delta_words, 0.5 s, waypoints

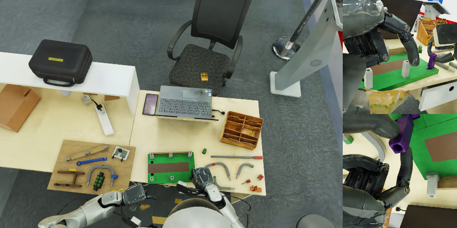R 128 1260 267, -29 92 25, -16 -31 94, 15, tips 29 115 122, 18 137 133, 2 107 74, -19 110 78, -39 109 74. L -83 1186 124, 64 76 -15, -65 43 -63, 36, tips 55 -109 117, 59 -152 129, 28 -105 68, 7 -114 72, -12 -119 68. Camera 1320, 1 89 46, 100 -1 0

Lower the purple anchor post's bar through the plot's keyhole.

R down 5 tipaway 0 close 15t500499501i500500500 L right 0 tipaway 0 open 5t500500500i500500500
